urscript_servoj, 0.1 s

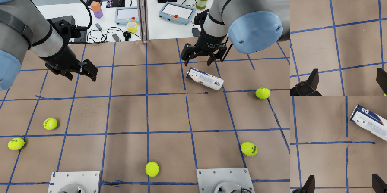R joints 91 -85 87 -93 -88 2, 533 -224 315, 0 4 -100, -1 -100 -4, 88. L joints -91 -84 -93 -90 88 6, 458 221 363, 5 -3 -100, -13 -99 3, 88. Camera 183 -28 784, 41 4 -91, -2 -100 -6
servoj([1.5895, -1.4820, 1.5221, -1.6278, -1.5370, 0.0350]) # right
rq_move(0) # right
servoj([-1.5888, -1.4577, -1.6213, -1.5690, 1.5428, 0.0985]) # left
rq_move(0) # left

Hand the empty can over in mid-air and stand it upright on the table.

servoj([1.5686, -1.4672, 1.5378, -1.6563, -1.5368, -0.0256]) # right
